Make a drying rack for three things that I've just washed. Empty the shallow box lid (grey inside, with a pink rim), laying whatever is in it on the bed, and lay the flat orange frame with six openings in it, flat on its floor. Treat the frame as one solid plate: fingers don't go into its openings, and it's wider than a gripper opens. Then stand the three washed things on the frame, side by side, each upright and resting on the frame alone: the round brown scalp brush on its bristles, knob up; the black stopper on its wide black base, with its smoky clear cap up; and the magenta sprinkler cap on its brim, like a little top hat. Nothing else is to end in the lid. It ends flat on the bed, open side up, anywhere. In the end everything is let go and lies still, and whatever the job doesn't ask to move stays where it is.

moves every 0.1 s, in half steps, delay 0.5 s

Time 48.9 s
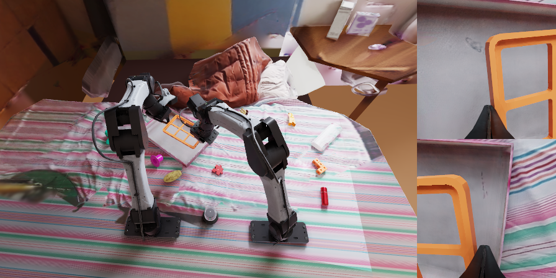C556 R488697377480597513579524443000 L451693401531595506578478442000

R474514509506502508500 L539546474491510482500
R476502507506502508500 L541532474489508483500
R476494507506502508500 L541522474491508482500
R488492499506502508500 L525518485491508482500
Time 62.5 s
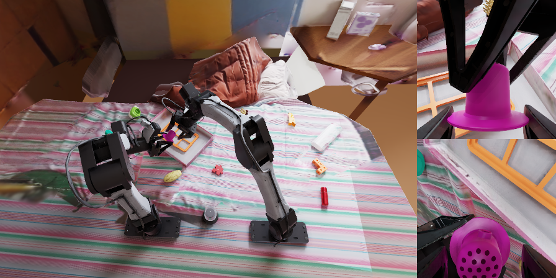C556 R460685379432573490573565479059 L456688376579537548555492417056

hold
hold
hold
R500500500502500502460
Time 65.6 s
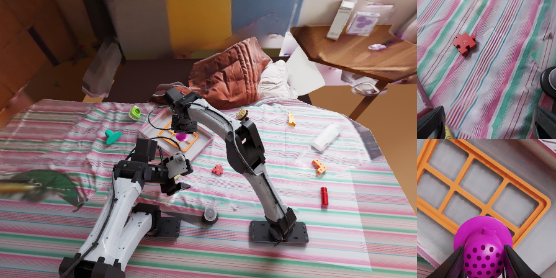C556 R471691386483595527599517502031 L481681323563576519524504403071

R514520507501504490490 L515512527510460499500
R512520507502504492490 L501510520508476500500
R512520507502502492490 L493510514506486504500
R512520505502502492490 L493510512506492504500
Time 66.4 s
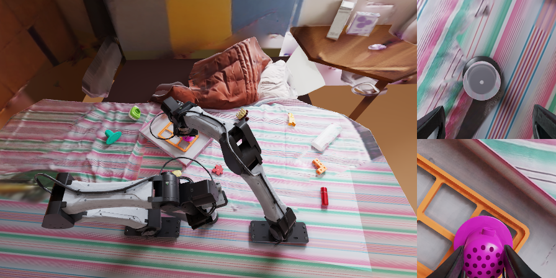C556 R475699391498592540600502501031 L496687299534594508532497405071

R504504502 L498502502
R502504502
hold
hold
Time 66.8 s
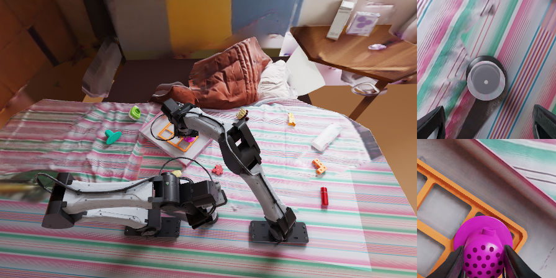C556 R476701391500592540600500500031 L495688300533594511534499406071

hold
R500502500500500498536
R500502500500500500536
R500500500500500500522
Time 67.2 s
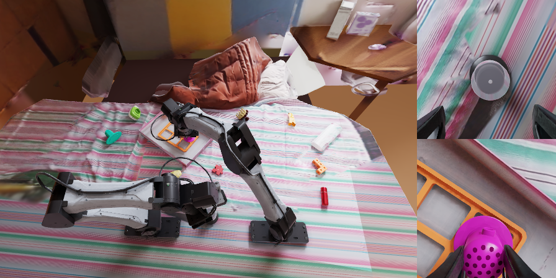C556 R476701391500592540600500500031 L495688301532594513535501406071

R498486500
R498484500
R498484500
R498456500 L508522502
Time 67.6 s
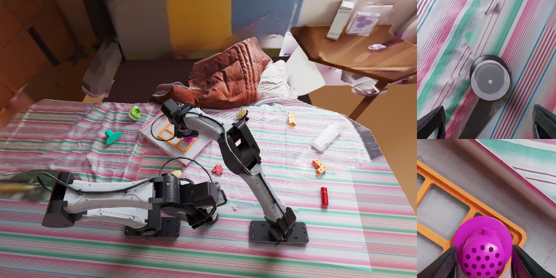C556 R476702391501592540600499500054 L495688301532594513535501406071

R498430500 L514542501
R525390517506490506500 L518566503
R548364536510480509500 L518576505
R599384547509456510512 L510562505
R635406559511438511512 L504542504
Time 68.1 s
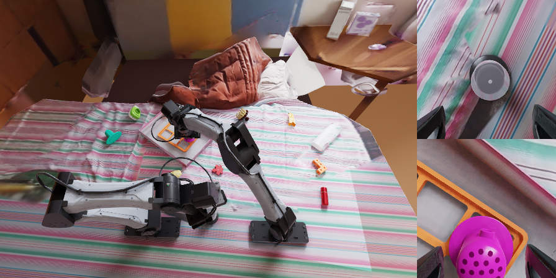C556 R476703391502592539600498500065 L495688301533594513535500406071

R653444554508416508515 L502520504
R650474542504398504509 L500510504
R634488535504384504512 L498504502
R622484536506376508508
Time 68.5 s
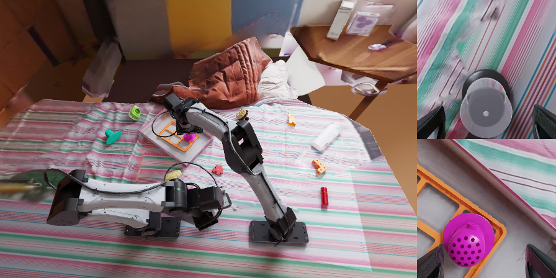C556 R482693393501592539600497506068 L499698301533593513535500406071

R616482538511378511506 L498502504
R611484548515382515500
R601514555517398515500
R595534557517414517500
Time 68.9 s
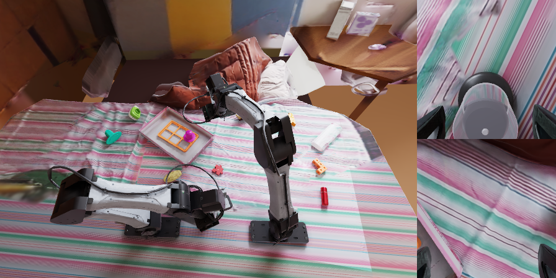C556 R511686406486591539594499535086 L500702301532594513535501406071

R544540544517440515500
R500538536519460513500
R473514515513476511500
R464496510509484512500
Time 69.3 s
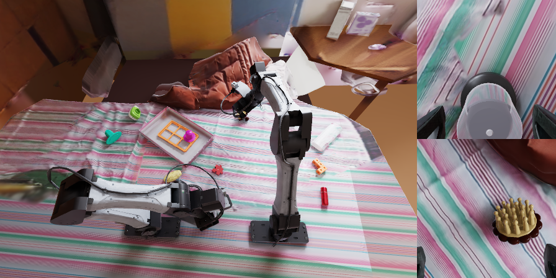C556 R539686413468591524566503575094 L500702302532594513535501407071

R470496504503490512500
R474496503503494512500
R478496503503494512500
R478498503501496510500
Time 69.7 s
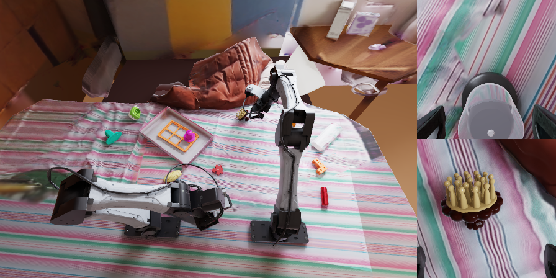C556 R552694420460590518544501590094 L500702302532594513535501406071

R482498503500496508500
R486500503500498506500
R492498500
R498496500
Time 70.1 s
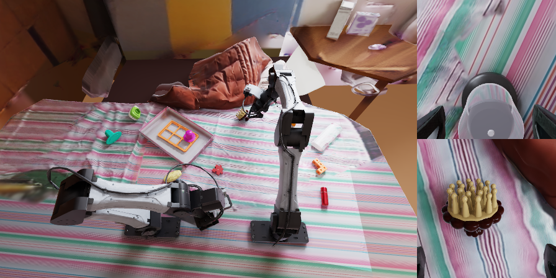C556 R550694420458589519541500591094 L500702302532594513535501406071

hold
hold
hold
hold
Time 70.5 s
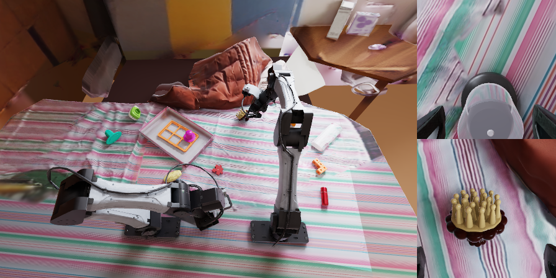C556 R548694420455587518539501592094 L500702302532594513535501406071

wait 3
L500500500500500500460
L500500500500500500460
L500500500500500500476
L500500500500500500485
L500500500500500500485
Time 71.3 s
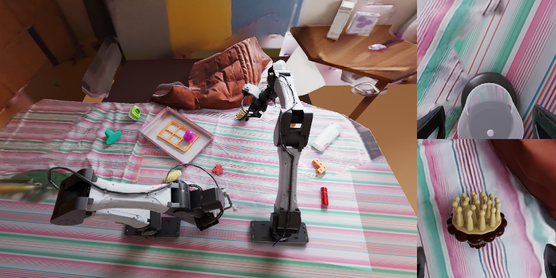C556 R547694421454587519539501592094 L500702302532594513535501406071

L500500500500500500485
R488520491500504500500 L500472500
R473540479500506500500 L500446500
R461556474496508500500 L491404528
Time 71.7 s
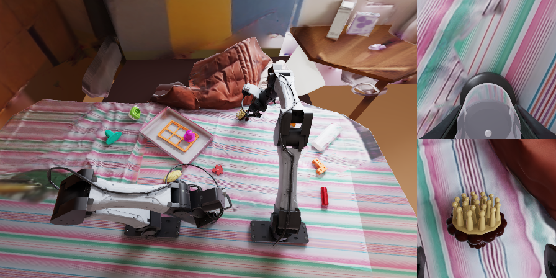C556 R547694421454587519539501592094 L500702302532594513535501406041

R453540484498510500500 L495368558501500488490
R468510508504508500500 L485384601503504482490
R485494517504508500500 L470422626505512484490
R499486516504506498500 L453460635506520492490
R503486514504504498500 L451472633506530494490
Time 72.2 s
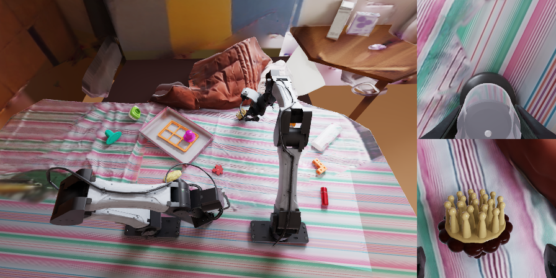C556 R545702420454587518540502592094 L496701302526596512536502407041

R502494508 L455472634508534494490
L455472640510534491490
L455470646512532491490
L454472651512528491490
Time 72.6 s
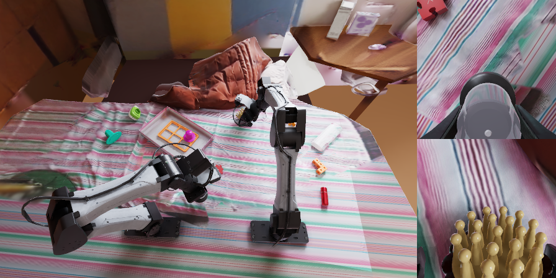C556 R540708420454587519542503591094 L489688321527595515547500412041

L454472655512526493490
L450472655512522493490
L450484653512518493490
L448496653510516495490
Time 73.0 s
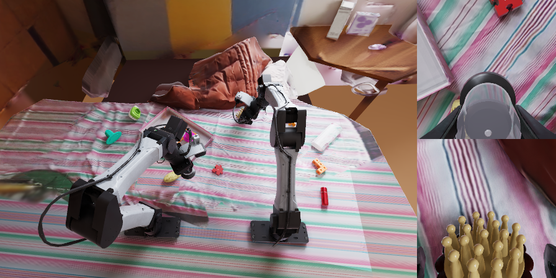C556 R540706421455587521543501590094 L477687344527596512546498411041

L464526616508514496490
L480552583508512496490
L496546542508510496490
L505532524506508496490
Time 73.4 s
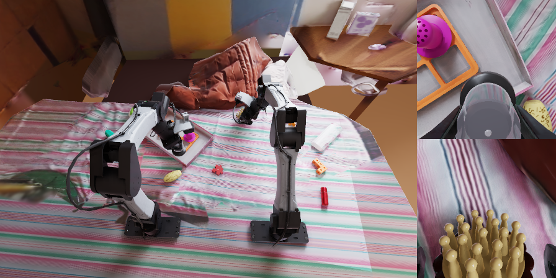C556 R540707421455587521544501590094 L466687370529595511541498409041

L508512508504506496490
L510508497500504494490
L508506498498504494490
L508504500498504494490
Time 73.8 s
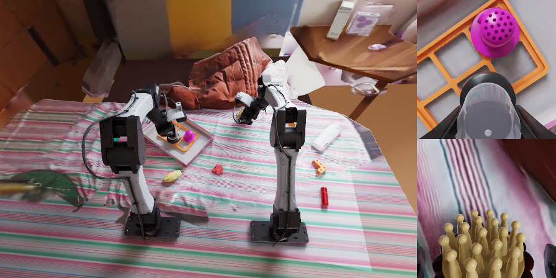C556 R541707421455587521544501590094 L458695387529595512538500407041

L508504500
L508502500
L506500500
L504498502
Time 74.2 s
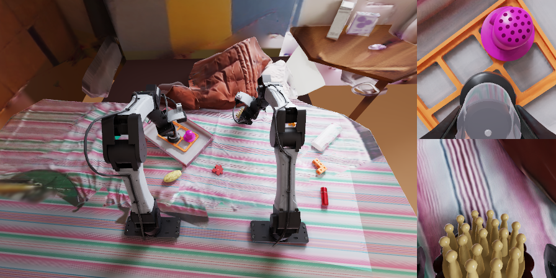C556 R540707421455587521544501590094 L458697390529595514536503407041

hold
hold
L500496502
L500496504
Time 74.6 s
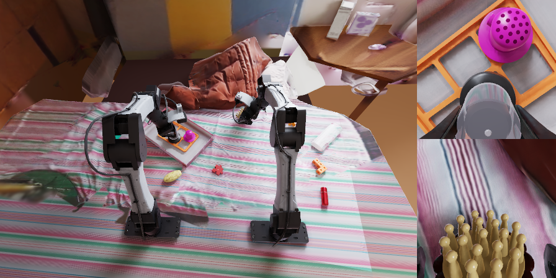C556 R540707421455587521544501590094 L458698389531594513535501406041

L500496504
L500496504
L500496504
L500496504
L500498504
L500498502
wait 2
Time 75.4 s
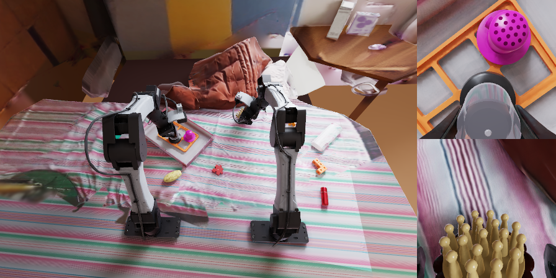C556 R540707421455587521544501590094 L459698389532594512534501406041

R500498500500500500460 L500498502502498502536
R500498500502500500460 L500498502502498502536
R500500500502500500477 L500498500500498502522
R500500498500500500484
R500500498500500500484
